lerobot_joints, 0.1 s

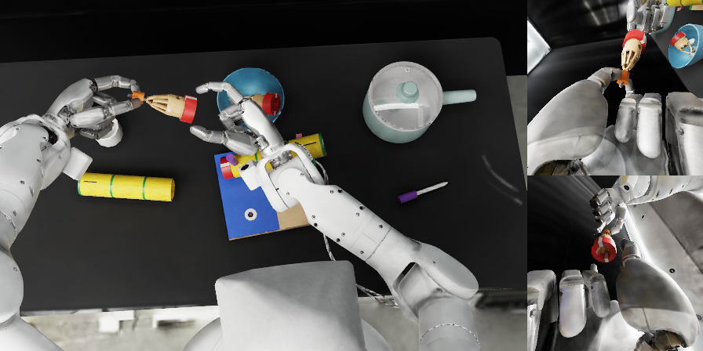R joints 48 -17 34 80 -66 -24 7, 534 101 258, 20 97 12, -97 18 14, 68, tips -65 -52 201, -62 -132 200, -30 -76 98, -10 -80 92, 9 -86 81. L joints 130 -38 -75 77 21 23 25, 559 205 300, 0 -99 -11, 78 7 -63, 14, tips -42 85 189, -43 109 191, -25 80 96, -5 82 91, 13 87 82. Camera 124 27 1283, 26 -3 -96, -11 -99 0
{"right_j1.pos": 47.7, "right_j2.pos": -17.4, "right_j3.pos": 33.8, "right_j4.pos": 79.7, "right_j5.pos": -66.4, "right_j6.pos": -24.0, "right_j7.pos": 7.5, "right_grip.pos": 72, "right_thumb_x.pos": -64.9, "right_thumb_y.pos": -51.5, "right_thumb_z.pos": 200.8, "right_index_x.pos": -61.8, "right_index_y.pos": -132.3, "right_index_z.pos": 200.3, "right_middle_x.pos": -30.1, "right_middle_y.pos": -76.1, "right_middle_z.pos": 98.2, "right_ring_x.pos": -9.9, "right_ring_y.pos": -80.0, "right_ring_z.pos": 91.6, "right_little_x.pos": 9.1, "right_little_y.pos": -86.1, "right_little_z.pos": 81.0, "left_j1.pos": 130.4, "left_j2.pos": -38.4, "left_j3.pos": -74.8, "left_j4.pos": 77.2, "left_j5.pos": 21.5, "left_j6.pos": 23.1, "left_j7.pos": 25.2, "left_grip.pos": 14, "left_thumb_x.pos": -41.5, "left_thumb_y.pos": 84.9, "left_thumb_z.pos": 188.9, "left_index_x.pos": -43.4, "left_index_y.pos": 109.3, "left_index_z.pos": 191.2, "left_middle_x.pos": -24.9, "left_middle_y.pos": 80.0, "left_middle_z.pos": 96.4, "left_ring_x.pos": -5.0, "left_ring_y.pos": 81.8, "left_ring_z.pos": 91.4, "left_little_x.pos": 13.4, "left_little_y.pos": 87.1, "left_little_z.pos": 81.5}

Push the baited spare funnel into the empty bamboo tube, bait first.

{"right_j1.pos": 48.0, "right_j2.pos": -16.8, "right_j3.pos": 33.7, "right_j4.pos": 79.1, "right_j5.pos": -66.6, "right_j6.pos": -24.1, "right_j7.pos": 7.3, "right_grip.pos": 74, "right_thumb_x.pos": -64.9, "right_thumb_y.pos": -51.8, "right_thumb_z.pos": 200.8, "right_index_x.pos": -61.4, "right_index_y.pos": -131.7, "right_index_z.pos": 200.3, "right_middle_x.pos": -30.1, "right_middle_y.pos": -76.0, "right_middle_z.pos": 98.3, "right_ring_x.pos": -9.9, "right_ring_y.pos": -80.0, "right_ring_z.pos": 91.6, "right_little_x.pos": 9.1, "right_little_y.pos": -86.1, "right_little_z.pos": 81.0, "left_j1.pos": 130.4, "left_j2.pos": -38.4, "left_j3.pos": -74.8, "left_j4.pos": 77.2, "left_j5.pos": 21.5, "left_j6.pos": 23.1, "left_j7.pos": 25.2, "left_grip.pos": 9, "left_thumb_x.pos": -41.6, "left_thumb_y.pos": 84.7, "left_thumb_z.pos": 189.1, "left_index_x.pos": -43.4, "left_index_y.pos": 109.2, "left_index_z.pos": 191.2, "left_middle_x.pos": -24.8, "left_middle_y.pos": 79.9, "left_middle_z.pos": 96.5, "left_ring_x.pos": -4.9, "left_ring_y.pos": 81.8, "left_ring_z.pos": 91.5, "left_little_x.pos": 13.4, "left_little_y.pos": 87.1, "left_little_z.pos": 81.5}
